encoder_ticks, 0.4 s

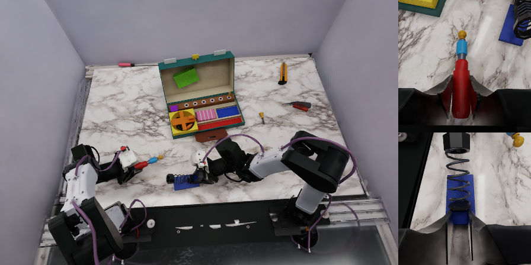R joints 53 100 31 37 -39 -22, 150 53 30, -11 91 -41, 99 12 0, 22. L joints 27 63 28 -50 61 92, 192 261 72, 43 -76 -50, -89 -44 -11, 26. Camera -127 40 890, 48 -1 -88, -5 -100 -2
2648,3186,2404,2471,1609,1792,22,2355,2764,2364,1478,2739,3095,26

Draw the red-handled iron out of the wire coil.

2648,3186,2404,2471,1609,1792,0,2373,2839,2255,1656,2825,3035,0
